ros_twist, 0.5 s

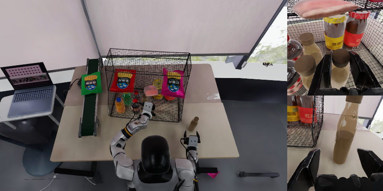R 240 -258 86, 97 -18 -18, -16 -98 12, 61. L 410 -18 165, 89 -37 -27, -39 -92 2, 26. Camera -156 47 1129, 55 -1 -83, -4 -100 -1

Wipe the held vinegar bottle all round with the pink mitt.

right_twist: {linear: {x: -0.009, y: -0.023, z: -0.017}, angular: {x: 0.13, y: 0.00, z: -0.07}}
right_gripper: {position: 0.062}
left_twist: {linear: {x: 0.000, y: -0.001, z: -0.002}, angular: {x: 0.00, y: 0.00, z: 0.00}}
left_gripper: {position: 0.000}
